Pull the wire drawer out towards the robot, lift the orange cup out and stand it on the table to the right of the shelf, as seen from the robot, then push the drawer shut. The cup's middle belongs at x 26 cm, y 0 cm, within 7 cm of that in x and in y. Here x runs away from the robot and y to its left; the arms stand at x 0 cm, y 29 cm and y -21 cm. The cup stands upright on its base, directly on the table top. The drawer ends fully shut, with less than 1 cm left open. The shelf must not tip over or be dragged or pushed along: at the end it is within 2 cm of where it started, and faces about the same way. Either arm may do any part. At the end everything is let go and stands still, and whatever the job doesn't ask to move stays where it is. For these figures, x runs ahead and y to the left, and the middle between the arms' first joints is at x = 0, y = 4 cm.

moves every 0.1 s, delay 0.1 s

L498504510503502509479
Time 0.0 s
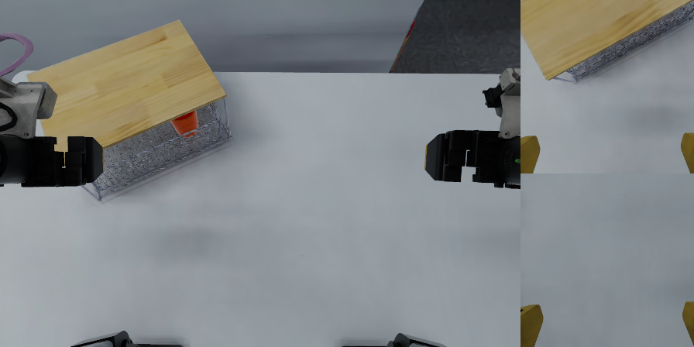C563 R578604309502587550600500497094 L427607308499589546600500501094

L496508519507504517479
L504521527508512529489
L511526532510518538500
L518528534512524546500
L520527537513527550500
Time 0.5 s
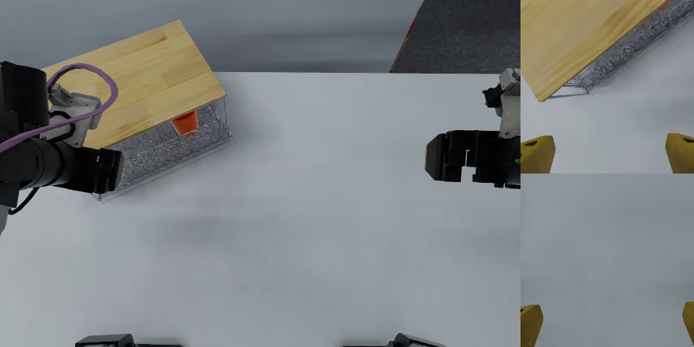C563 R578604309502587550600500497094 L432619314485586548596525485074

L521525539514528551500
L523523541515529550500
L523527541514526545500
L524532542512524541500
L520535539509517530500
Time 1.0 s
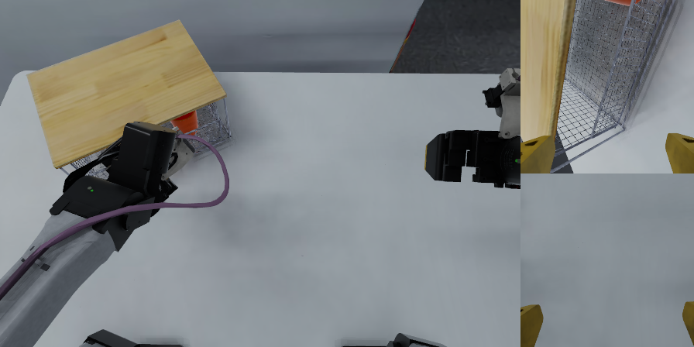C563 R578604309502587550600500497094 L445639324465568564552572453074

L516533535507511519500
L510522526505505510500
L506516518503502505500
L504506510503501503500
L502502506503500502500
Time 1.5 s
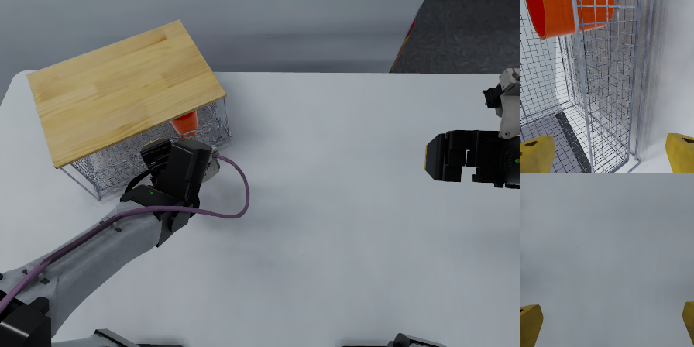C563 R578604309502587550600500497094 L449654333460560569529580447074

L501499503
hold
hold
hold
hold
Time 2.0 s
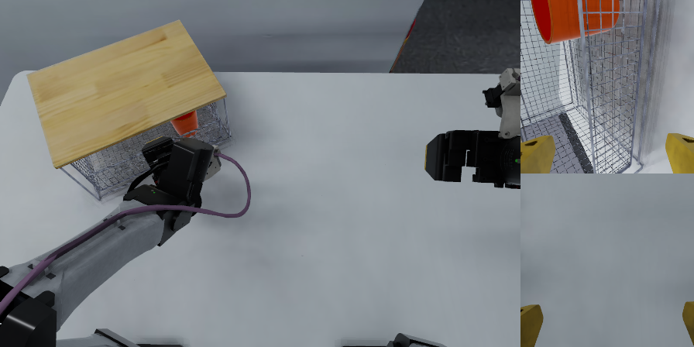C563 R578604309502587550600500497094 L450654334460559570528581449074

hold
hold
hold
hold
L498502510501502499500
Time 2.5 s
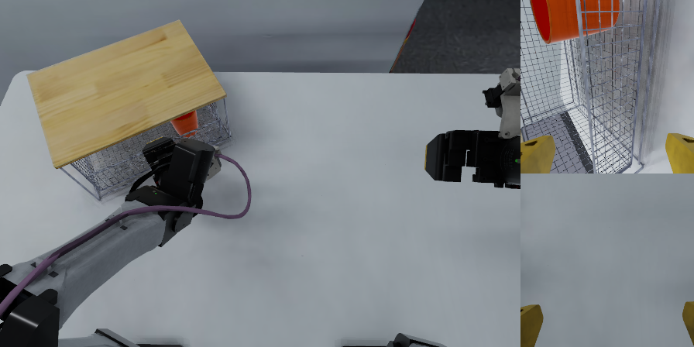C563 R578604309502587550600500497094 L450654334459558571527582449074

L496505520502503499500
L493510526502503499500
L489512528501502498500
L489513526501502497500
L491513526500502497500
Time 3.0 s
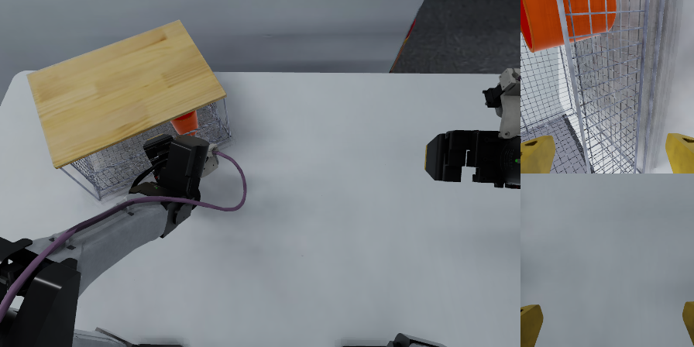C563 R578604309502587550600500497094 L447660339459558570525581447074

L494516521496502494500
L495519516491502492500
L499517509486501489500
L501517500481500487500
L503514497482499488500
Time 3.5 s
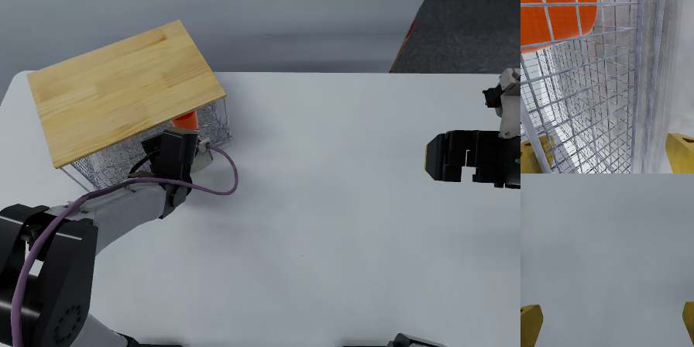C563 R578604309502587550600500497094 L443668344462567564529575440074

L502511496485499489500
L503508487488497491500
L506505480491497493500
L513504465490496493500
L517504449487496493500
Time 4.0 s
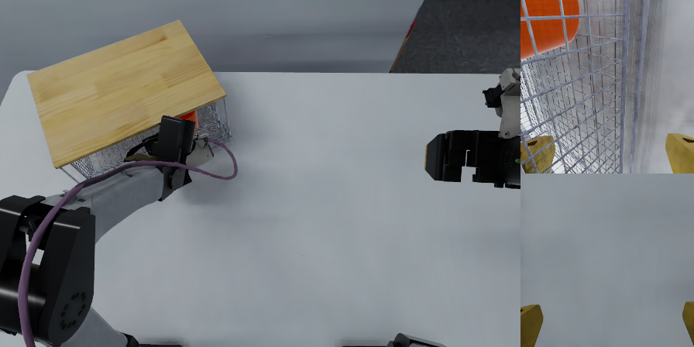C563 R578604309502587550600500497094 L445670344467576556536565433074

L523503437485497493500
L524503433485497493500
L524502433485497493500
L523502434486496493500
L523501436486496493500
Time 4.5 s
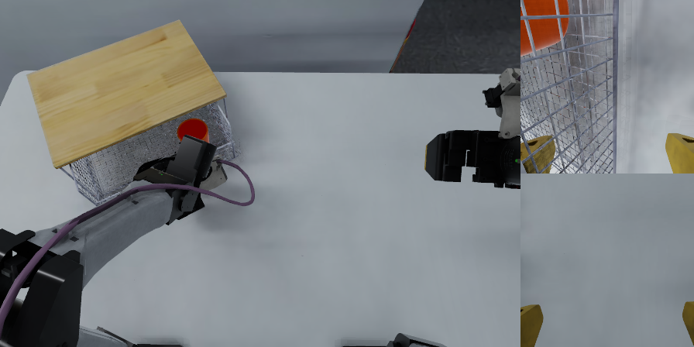C563 R578604309502587550600500497094 L455669326471583548539556427074

L522500439487496493500
L519499446488497494500
L517499453489498494500
L513498464491499495500
L510498472493500496500
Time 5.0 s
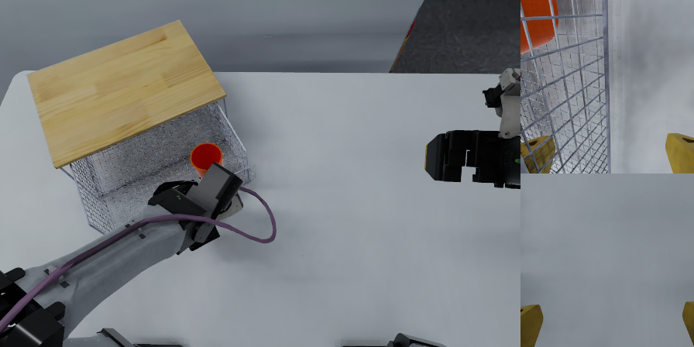C563 R578604309502587550600500497094 L464669310475588541541548422074

L506498480495499496500
L503499485495499497500
L502499488496499497500
L501499489496499497500
L501499489496500497500
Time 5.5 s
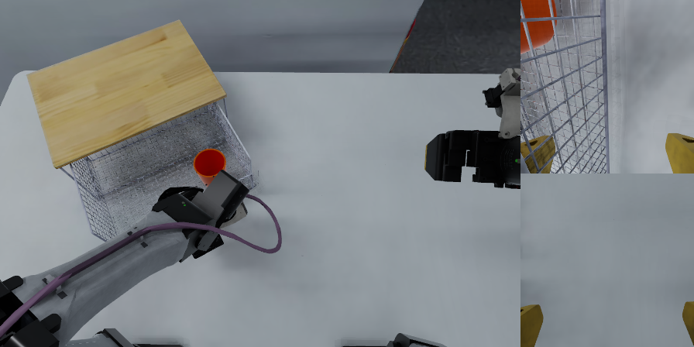C563 R578604309502587550600500497094 L466668306476589539542546422074

L501499489495500497500
L500499490496500498500
L500499492497500499500
L499500495
L498500497
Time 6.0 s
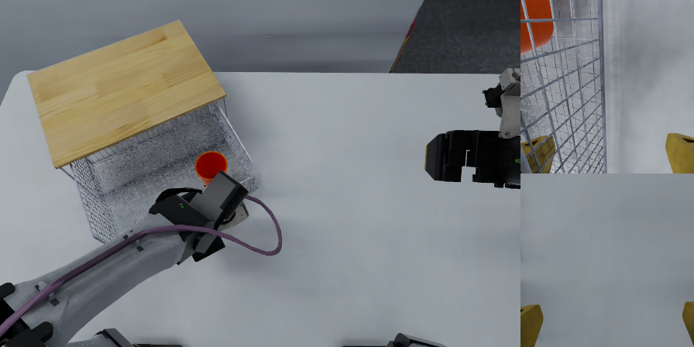C563 R578604309502587550600500497094 L467668304480591537543542420074

L497500498
L497500499
L497500499
L498500500
L498500500
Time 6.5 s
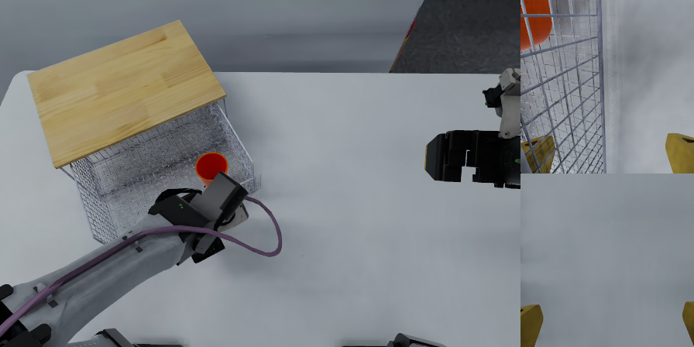C563 R578604309502587550600500497094 L467668304480591536544541420074

hold
hold
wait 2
L494489497498497502500
L489478492495494502500
L490455497497486499500
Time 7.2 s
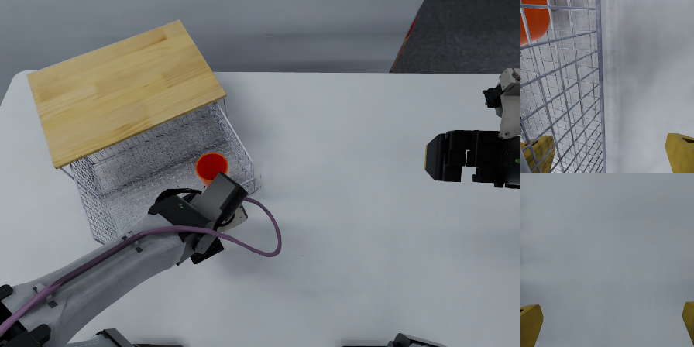C563 R578604309502587550600500497094 L466667302478591534543541420074

L494436505502480494500
L501438520509463485500
L506450527513450479500
L508473531513437475500
L511490534512430473500
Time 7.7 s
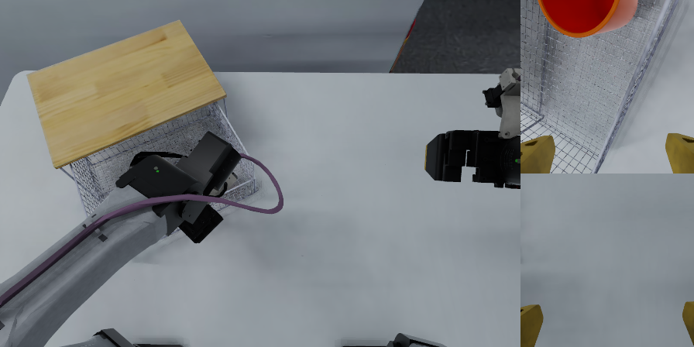C563 R578604309502587550600500497094 L465646307478592533574537444074

L512500536511428472500
L512502537512429472500
L512500535512438475500
L511499533511447479500
L508499526508463485500
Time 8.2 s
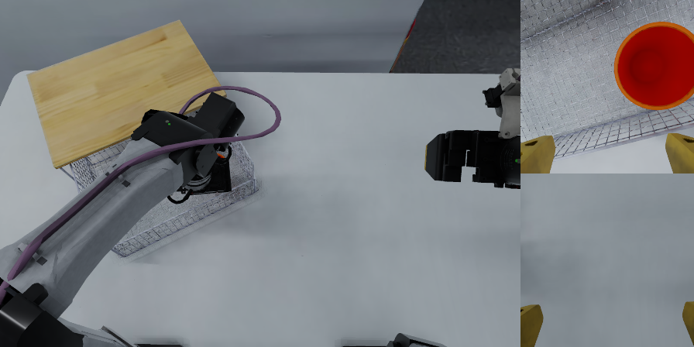C563 R578604309502587550600500497094 L469646318481594527597513522074

L506499522506476490500
L504500516504487494500
L504500514504493497500
L503500512503496498500
L503500511503498498500
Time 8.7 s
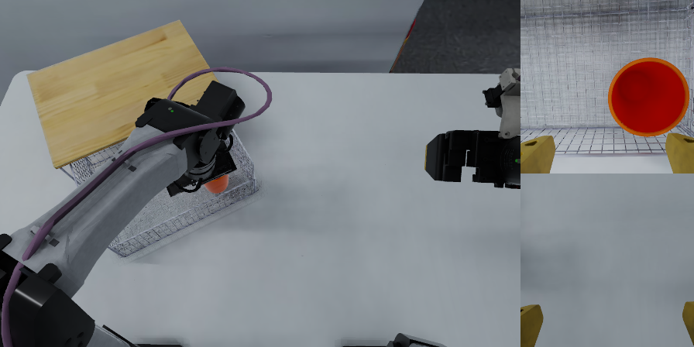C563 R578604309502587550600500497094 L471646322483595527589503546074

L502500511502498499500
L502500511
L502500511
L501499508
L501499505
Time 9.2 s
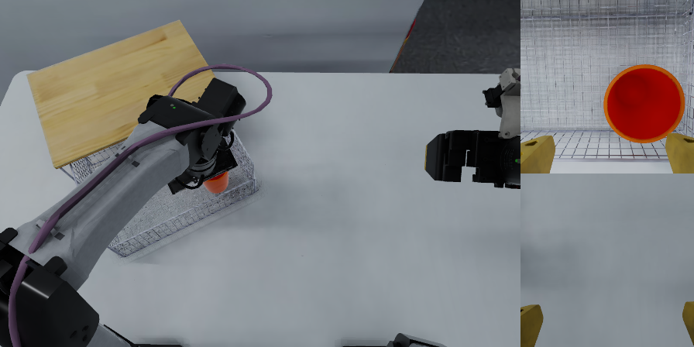C563 R578604309502587550600500497094 L471646324483595527588503548074

L501499503
L501499502
hold
hold
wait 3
L500500500500500500462
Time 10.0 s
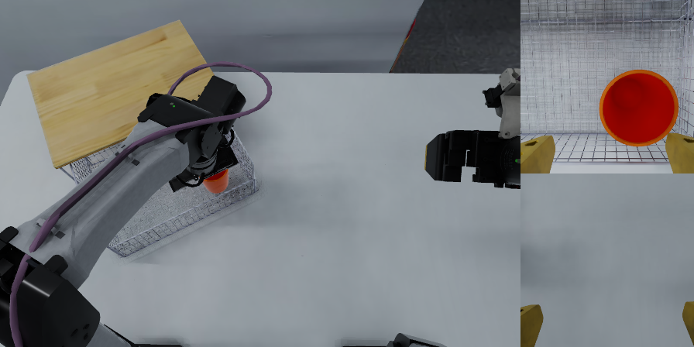C563 R578604309502587550600500497094 L471646325483595528588501548074

L500500500500500500462
L499509507502501499480
L498517514504502498500
L495530515503502499500
L492540512
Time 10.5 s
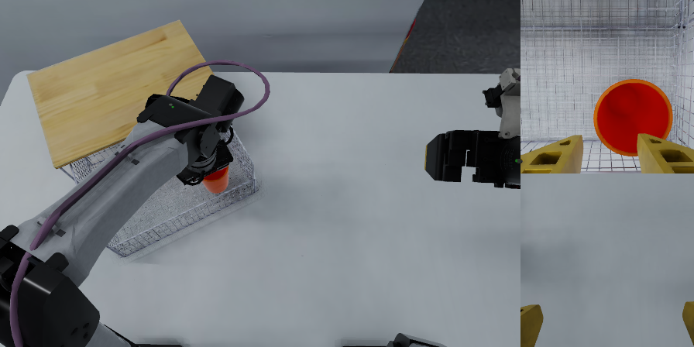C563 R578604309502587550600500497094 L471648327484594531587498549036

L493538506498502501500
L494532502497501501500
L497519500
L499511498
L499507497
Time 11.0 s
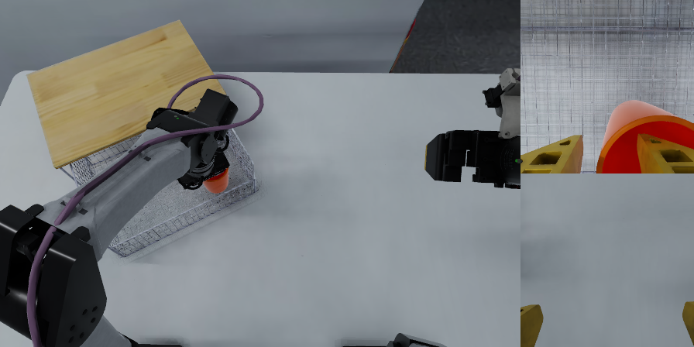C563 R578604309502587550600500497094 L468658330483594529587500550036

L499506496498502500500
L498507495498502500500
L498507494497502501500
L498505495498502500500
L500502497
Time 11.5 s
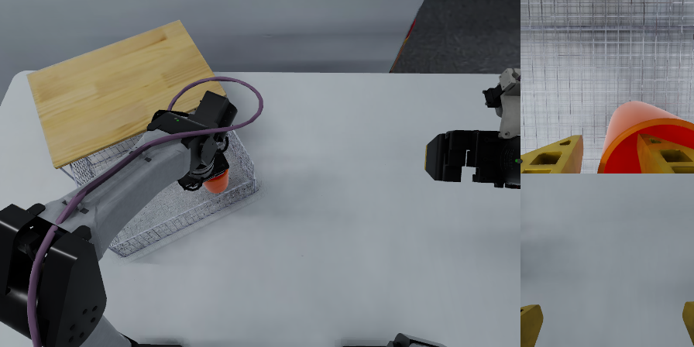C563 R578604309502587550600500497094 L468660330483594529587501549036

L500501498
hold
L500498500
L500498500
hold
L500498500
L500497500
L500498500
L500498500
L500498500
L500497500
L500497501
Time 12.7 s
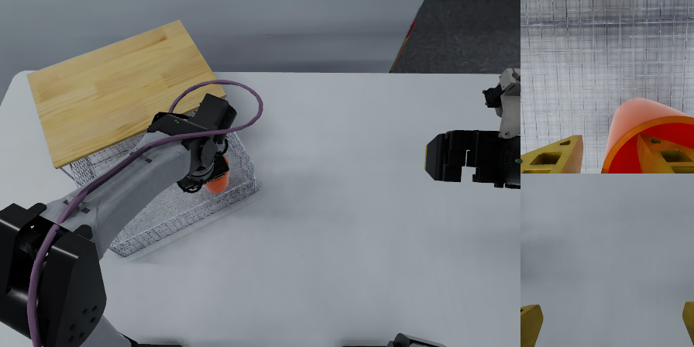C563 R578604309502587550600500497094 L468661329484595528588501548036

L500498501
hold
hold
hold
L500499500500500500464
L500499500500500500464
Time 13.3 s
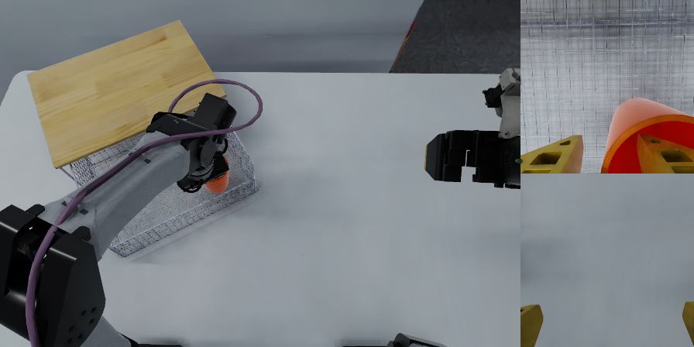C563 R578604309502587550600500497094 L468660329484595528588501548025

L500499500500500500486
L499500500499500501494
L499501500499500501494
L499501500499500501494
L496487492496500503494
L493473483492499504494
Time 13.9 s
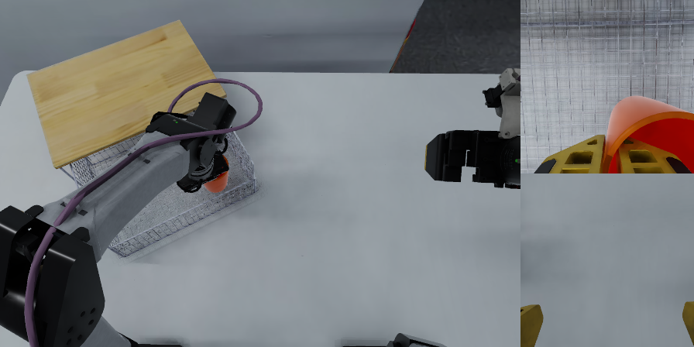C563 R578604309502587550600500497094 L468660329484595528588501548006

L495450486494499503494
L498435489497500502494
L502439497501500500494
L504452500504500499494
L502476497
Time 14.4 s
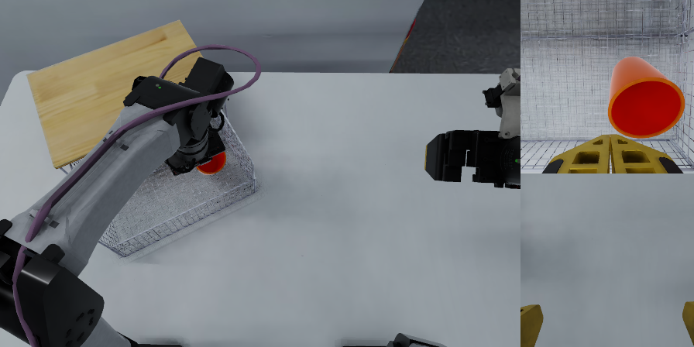C563 R578604309502587550600500497094 L468640329484595528588501548000

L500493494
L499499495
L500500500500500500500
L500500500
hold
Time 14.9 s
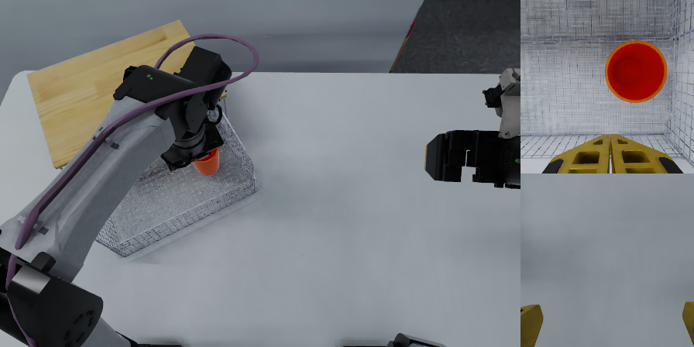C563 R578604309502587550600500497094 L468636329484595528588501548000

hold
L502502499500489496536
L502505499500477493536
L504508499499462488523
L506511501498450485500
L507516504497443483500
L507519503496439482500
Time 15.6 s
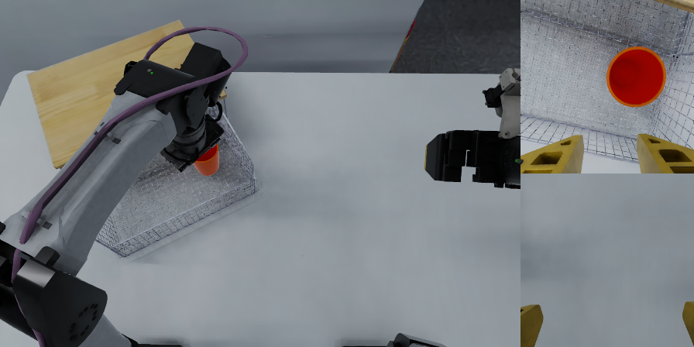C563 R578604309502587550600500497094 L469636330486596525566490575035

L507519502496442483500
L507516502496446484500
L506514503496456486500
L505514503496464489500
L504515502495476493500
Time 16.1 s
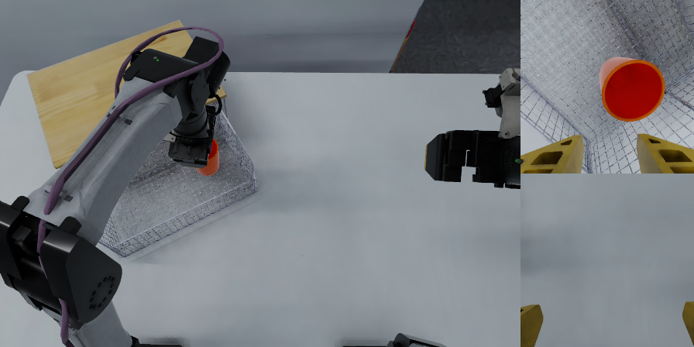C563 R578604308502587550600500497094 L471640333491598518506483598035

L504516502495485496500
L504514501495492498500
L503511500496496499500
L502509500497498499500
L502508500497498499500
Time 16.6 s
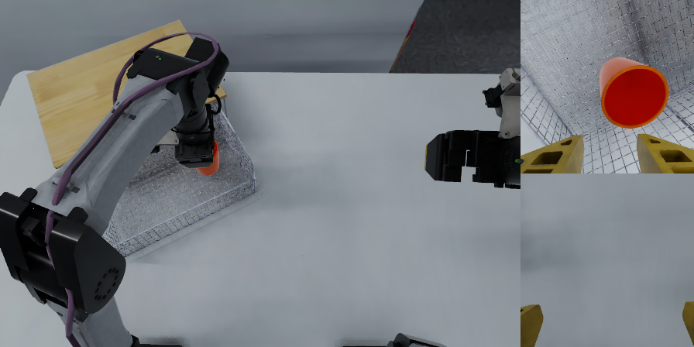C563 R578604308502587550600500497094 L471642333493599515490484598035

L502508500497498499500
L502508500497499499500
L502508500497499500500
L502506500
L501502500
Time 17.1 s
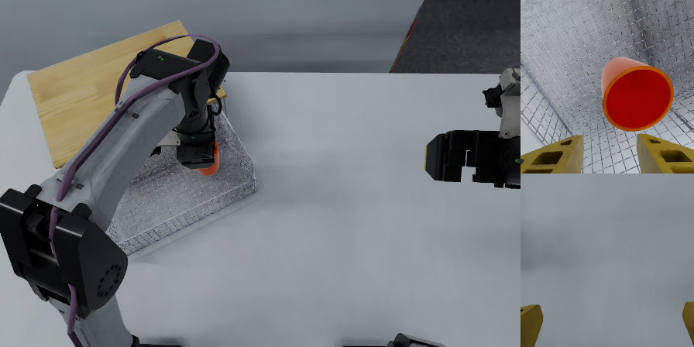C563 R578604308502587550600500497094 L472644334493599513489486598035

hold
L500498498
L500499498
L500500497
L500500498
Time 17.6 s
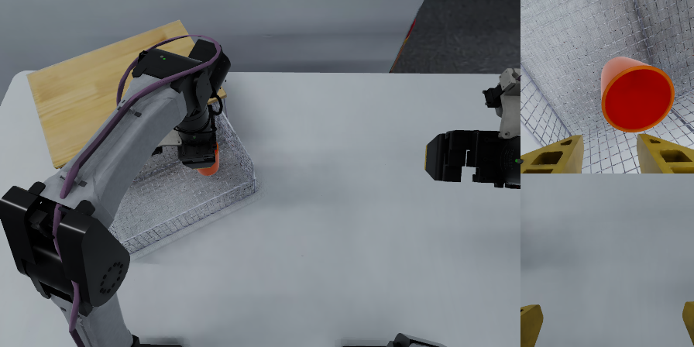C563 R578604308502587550600500497094 L472644334493599513488487598035

hold
hold
L501510504502501499500
L502520509505501498500
L500533509504501498500
L499537510504501498500
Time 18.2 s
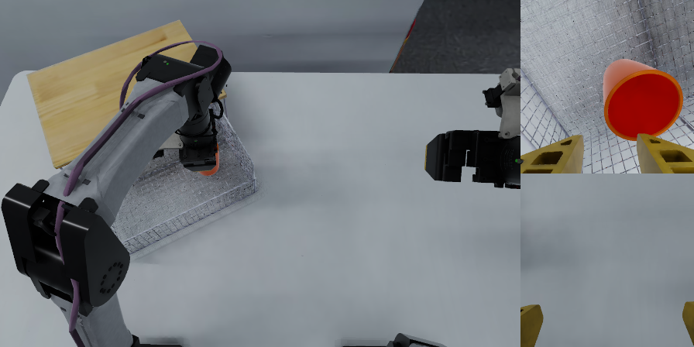C563 R578604308502587550600500497094 L472649333493599511488488599035

L498529508504501499500
L496524505502501499500
L497514505
L497507505
L498504505
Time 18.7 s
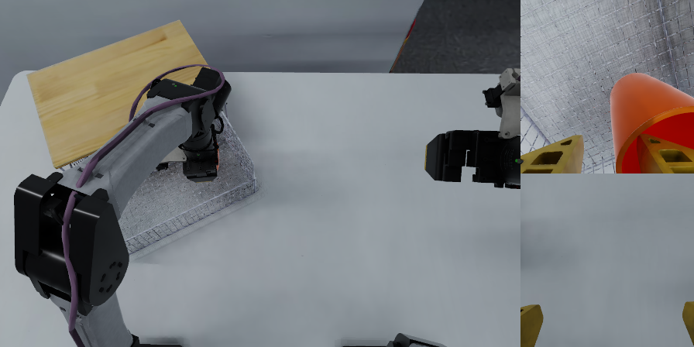C563 R578604308502587550600500497094 L471659333493599511488488599035

L499504503
L499504502
L499504501
L499503500
hold
